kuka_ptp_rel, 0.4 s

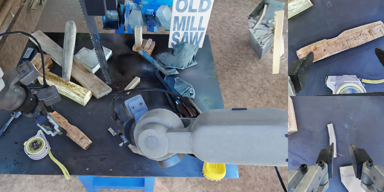R joints 42 78 -80 96 142 -22 47, 525 158 53, 44 29 -85, 56 -83 1, 26. L joints -57 -28 97 -83 -52 42 55, 546 352 67, 19 -23 -96, -81 -59 -2, 89. Camera 177 88 710, 59 1 -81, 1 -100 0

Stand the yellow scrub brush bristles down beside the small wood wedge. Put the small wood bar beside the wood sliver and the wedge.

R: PTP_REL {A1 -1.20, A2 -5.48, A3 2.36, A4 6.75, A5 2.58, A6 4.70, A7 8.36}
R: GRIP(27.2)
L: PTP_REL {A1 0.10, A2 -4.84, A3 2.63, A4 0.83, A5 -12.59, A6 0.03, A7 -10.26}
L: GRIP(89.5)
